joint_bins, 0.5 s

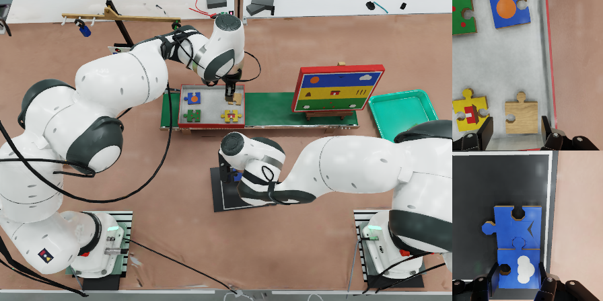R joints 84 30 -17 -119 2 136 -28, 220 -48 22, 2 -22 -98, 100 9 0, 51. L joints -44 36 0 -88 -1 125 -126, 509 33 134, 0 0 -100, 99 -12 0, 62. Camera -39 29 1042, 32 3 -95, -1 -100 -3

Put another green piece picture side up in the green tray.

120 120 134 108 139 160 115 31 128 128 128 128 128 128 128 175
